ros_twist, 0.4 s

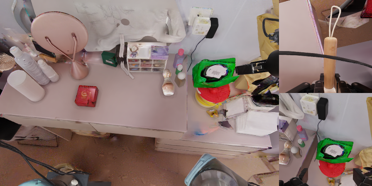R 429 -324 260, 48 13 -87, 26 -97 0, 87. L 485 726 67, 29 -9 -95, 29 96 0, 23. Camera 74 4 771, 43 5 -90, 6 -100 -3

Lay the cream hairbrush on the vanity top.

right_twist: {linear: {x: 0.000, y: 0.000, z: 0.000}, angular: {x: 0.00, y: 0.00, z: 0.00}}
right_gripper: {position: 0.087}
left_twist: {linear: {x: -0.183, y: -0.088, z: 0.187}, angular: {x: 0.00, y: -0.01, z: 0.08}}
left_gripper: {position: 0.000}
